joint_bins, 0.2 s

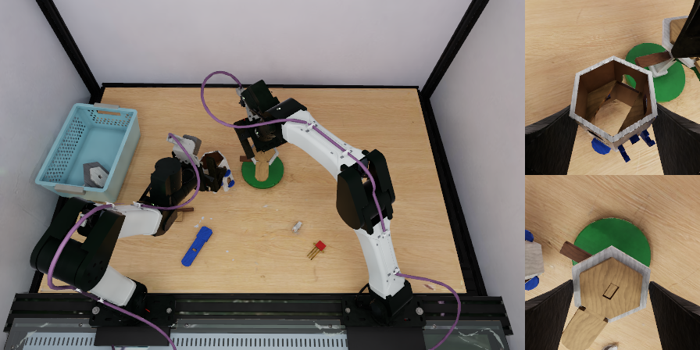R joints 37 128 114 -48 5 8, 422 -7 117, 43 22 -87, 46 -89 0, 78. L joints -21 89 26 46 7 -13, 364 131 107, 84 -46 -29, -40 -89 24, 70. Camera -152 0 963, 50 -1 -87, 0 -100 1

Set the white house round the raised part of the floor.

128 127 128 130 127 128 255 128 128 128 128 128 128 83
